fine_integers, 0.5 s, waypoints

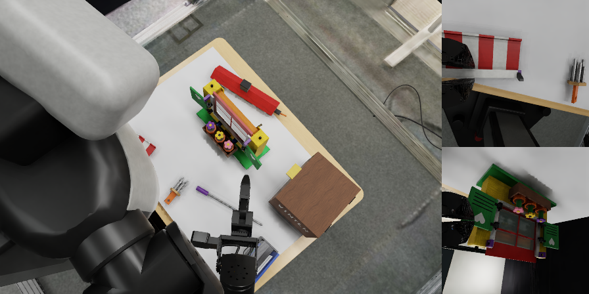R 269 -162 175, 67 66 -34, 18 30 94, 0. L 39 193 37, -9 -46 -88, -94 -26 23, 14. Camera 117 -236 1142, 15 19 -97, 78 -62 0
26930,-16228,17523,7764,20955,14129,0,3867,19322,3713,21808,-15625,2763,1400

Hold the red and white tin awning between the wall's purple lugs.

24956,-14058,18665,4024,20912,12061,0,6091,18288,6591,21675,-17832,4752,0
